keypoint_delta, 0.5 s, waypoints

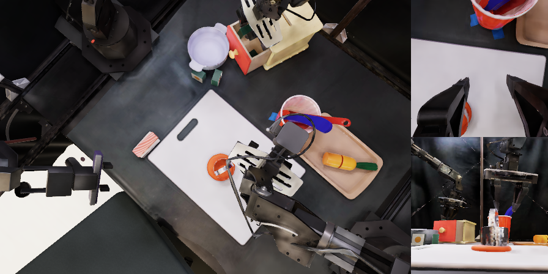R 133 590 37, 27 87 42, 85 -1 -52, 47. L 94 600 357, -7 97 23, -46 -23 86, 20. Camera 705, -2 99 13, 100 2 0

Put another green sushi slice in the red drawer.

R500500500496500502504500498 L500520501507504484488495518
